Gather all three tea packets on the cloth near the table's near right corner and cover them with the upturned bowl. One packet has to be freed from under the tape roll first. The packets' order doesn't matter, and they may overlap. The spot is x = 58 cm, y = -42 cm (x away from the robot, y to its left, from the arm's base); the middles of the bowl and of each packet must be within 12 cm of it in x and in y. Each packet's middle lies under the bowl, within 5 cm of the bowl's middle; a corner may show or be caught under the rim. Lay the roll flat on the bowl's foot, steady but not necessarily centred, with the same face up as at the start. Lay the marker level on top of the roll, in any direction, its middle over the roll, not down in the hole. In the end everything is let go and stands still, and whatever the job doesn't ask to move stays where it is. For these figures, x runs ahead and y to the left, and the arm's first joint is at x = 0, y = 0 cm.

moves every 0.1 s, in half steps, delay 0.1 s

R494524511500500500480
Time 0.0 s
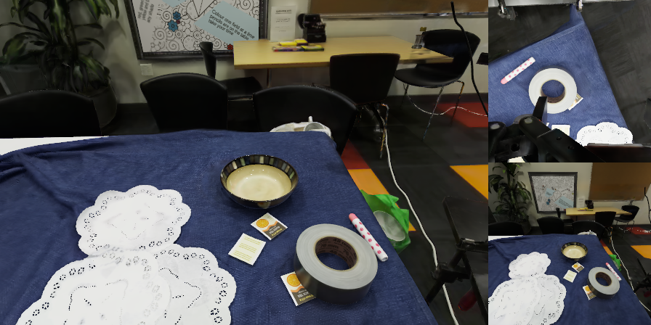C534 R565516310501600491458492409088e681450284

R489550522502500501480
R480590540503500500482
R474622556504500501493
R471646569
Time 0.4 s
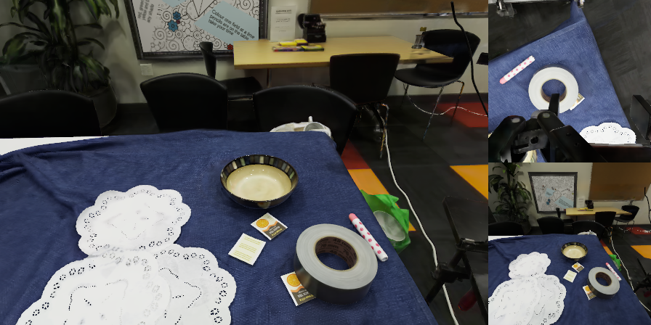C534 R563523312500600492458492410068e679449284

R470658577506498499500
R469660578507498498500
R468660580507498498500
R466658578507498498500
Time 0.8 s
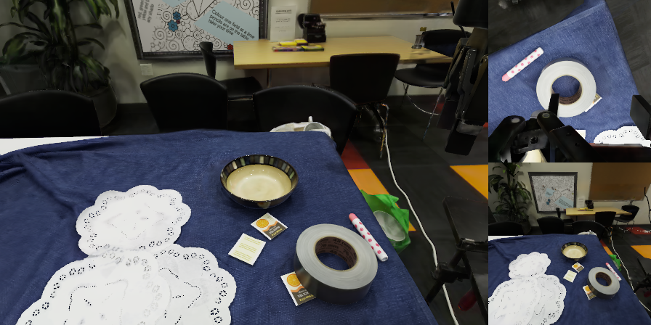C534 R559546321499600494457494410068e668445288

R465658580507498498500
R464660582507498498500
R464662582507498498500
R465660580507496498500
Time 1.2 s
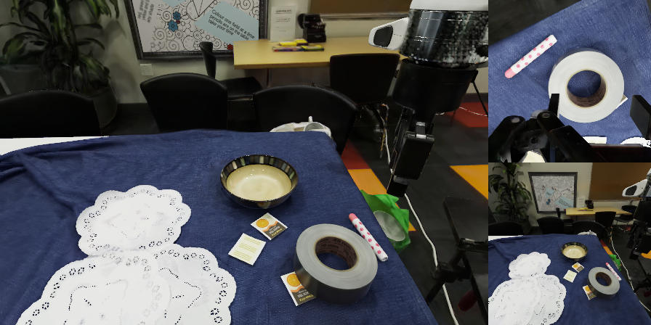C534 R554569331499600496456496410068e649442294

R465656580507496498500
R464634572505496497500
R465612564505498497500
R469572547
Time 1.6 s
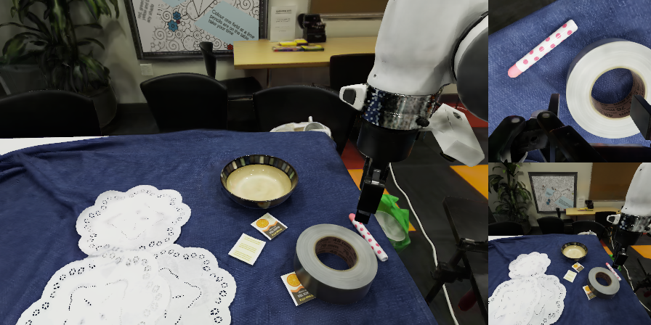C534 R551591340500600499456499410068e628444303

R476538532
R482512522
R489496517
R491492514
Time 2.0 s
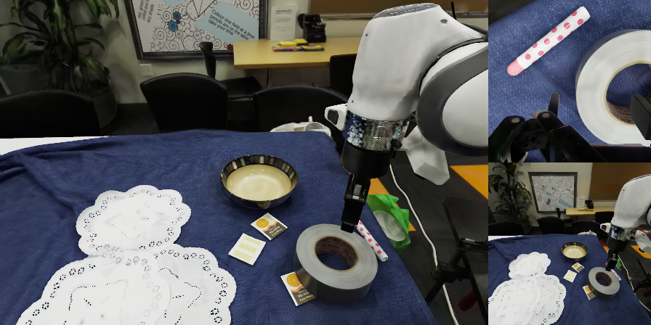C534 R548598343502600500456501410068e617448307

R494492513
R497494510
R499496507
hold
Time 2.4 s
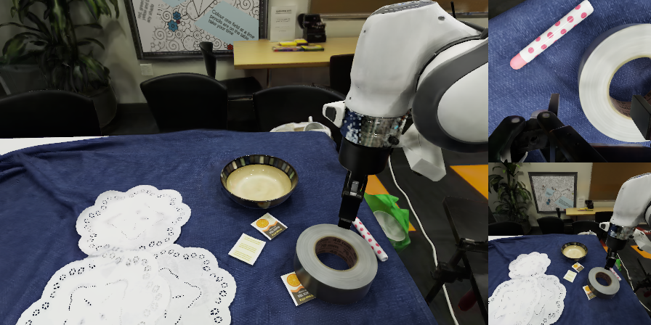C534 R547598344501600500457501410068e617448307

hold
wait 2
R494520498
R487540497
R488566495
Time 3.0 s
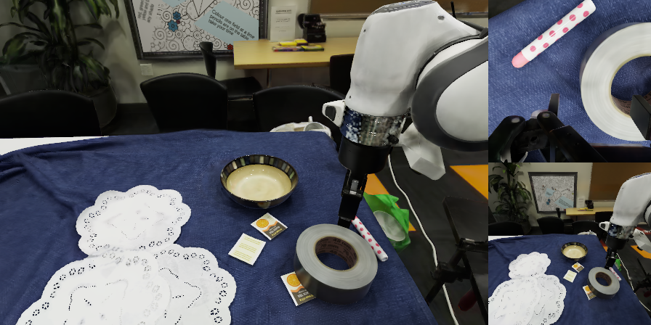C534 R547598345500600501457501410068e617448308

R491590495
R489592494
R489586494
R488570495
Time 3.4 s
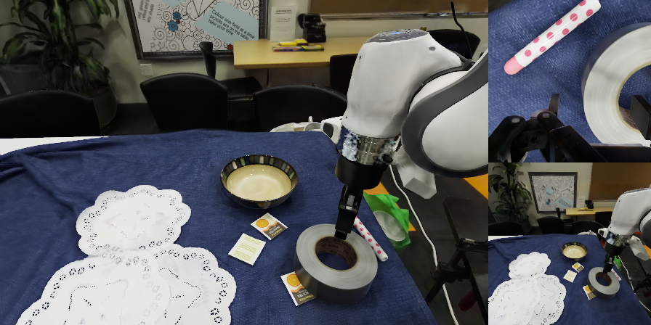C534 R547607345500600501457501410068e610452310

R488556498
R488538498
R490524497
R491514495497500503460
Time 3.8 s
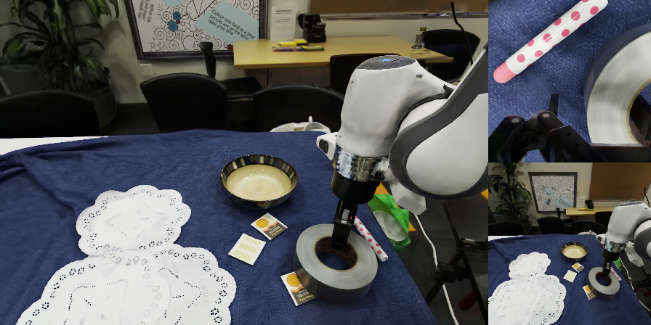C534 R547614345501600501457502410068e604456312

R491510492497500503460
R494508492499500502460
R497508495497500500460
R500508500500500500460
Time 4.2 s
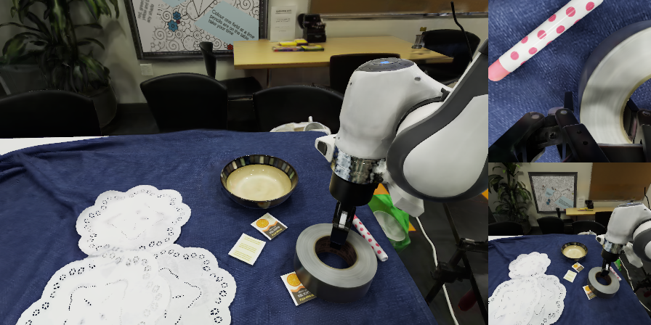C534 R546615344500600500457500409042e603456313

R502508504500502500463
R502508504500502500463
R502508504500502500463
R502508504
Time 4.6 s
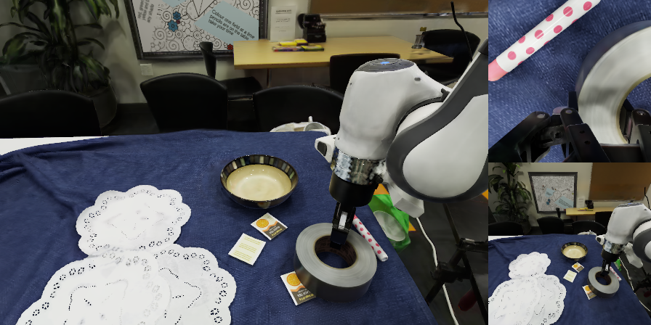C534 R546615344500600500457500410038e603456313

R502508504
R502506504
R502506504
R502492504
R502476504
R502462504
R502446504
R502448504
R502450501
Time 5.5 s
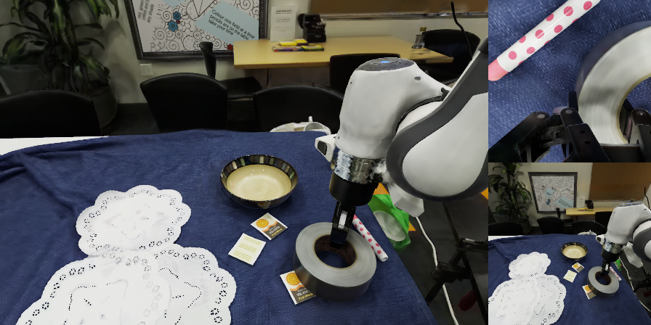C534 R546614344500600500457500410038e603456313

R501454498
R501456496
R501456496
R501456496
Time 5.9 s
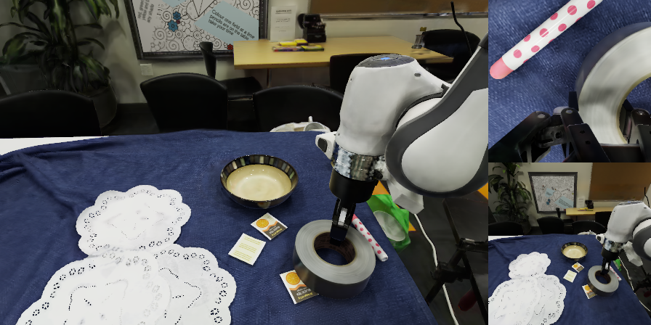C534 R546614345500600500456500410037e604455313

R498458496
R497464497
R498474496
R501486496
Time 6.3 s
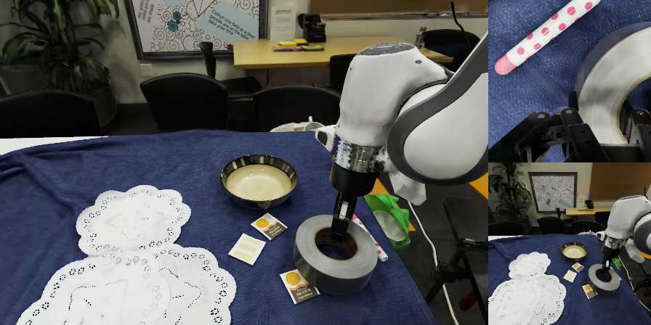C534 R546609345500600499457500410037e607453312

R504496495
R503504497
R500506500
R497506503
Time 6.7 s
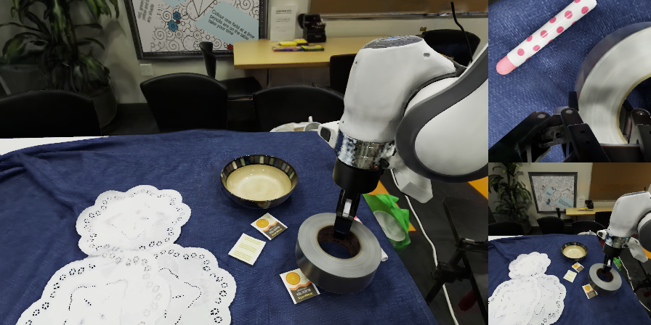C534 R546608344500600500457500410037e609452311

R495504506
R493504505
R495504503
R495504503
R495504503
R495504503
R507504479
R520504457
R540504417
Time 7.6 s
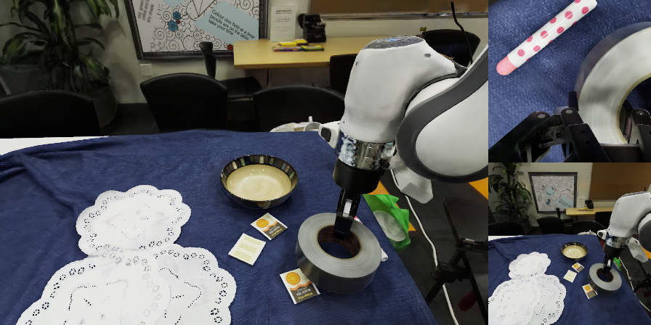C534 R547608344500600500457500410037e609452310

R560502386
R569496376
R571488377
R554498413
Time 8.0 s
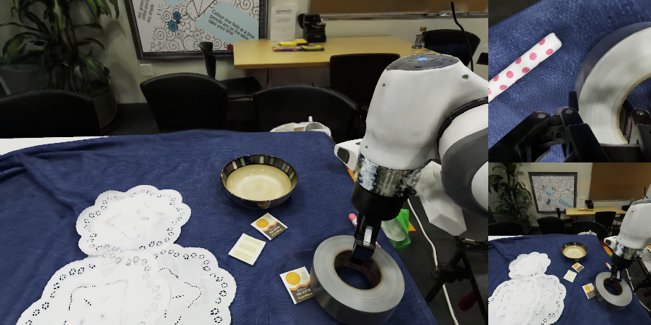C534 R553611330501600500457501410037e609451306

R537510445
R522518477
R514522493
R507526498
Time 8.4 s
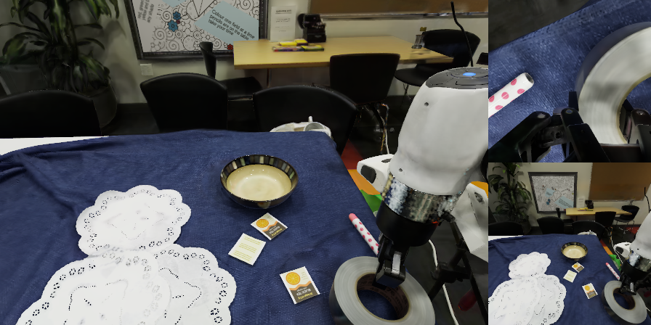C534 R558613321500600501458501409037e611450303

R505530497
R504522495
R503516497
R504512495498502499529
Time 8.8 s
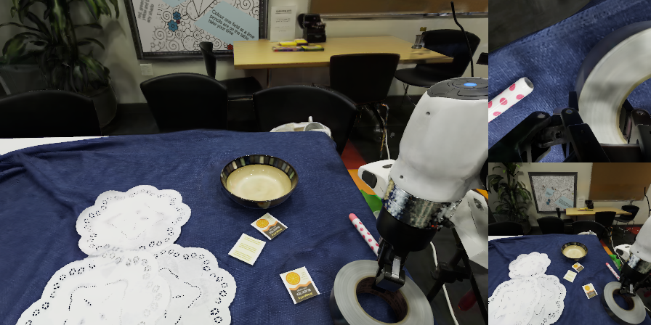C534 R558615321500600501457501409037e608451304

R504512495498502499529
R504512495498502499529
R504514495498500499521
R505514494497502497511
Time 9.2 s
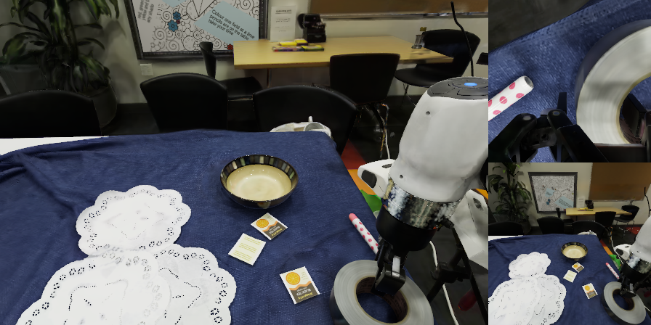C534 R558615321499600501457501410060e608451304

R505512497
R503508500
R502504504
hold
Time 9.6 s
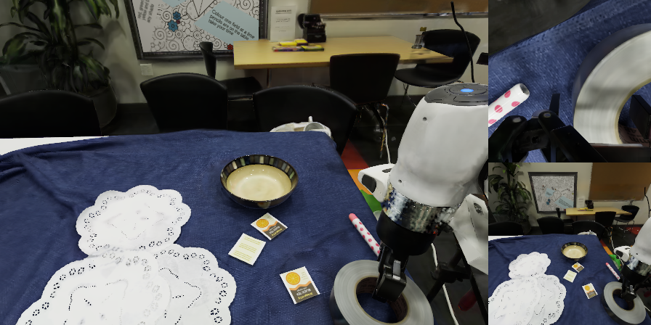C534 R558617320500600500456500410067e607452305

hold
hold
hold
hold
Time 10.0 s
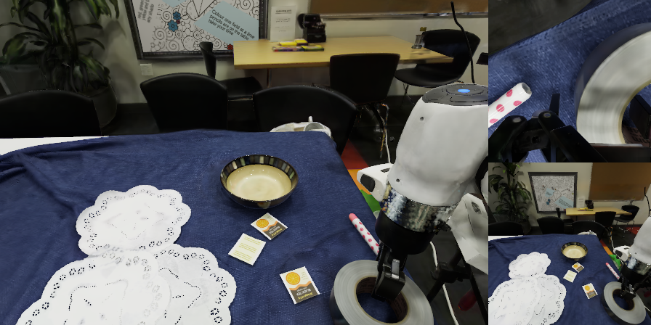C534 R558617321500600500456500410067e606452305

hold
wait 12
R501470498
R501442498
R501406498
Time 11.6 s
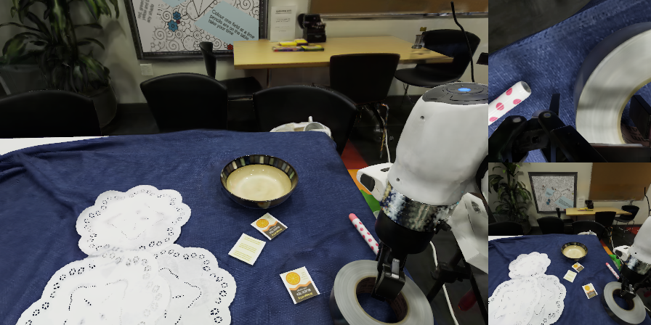C534 R558616321500600500457500410067e608452305

R503378500
R470388514503496500516
R439408527503494500516
R398450545503492500514
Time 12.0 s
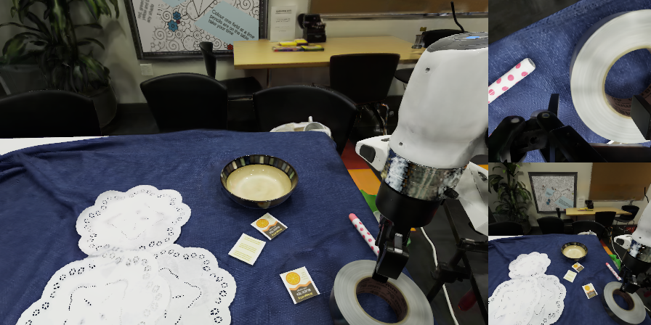C534 R554601322499600499458499409074e620446302

R368486559503490497500
R348516571504488495500
R337536578504486493500
R330548583502486491500
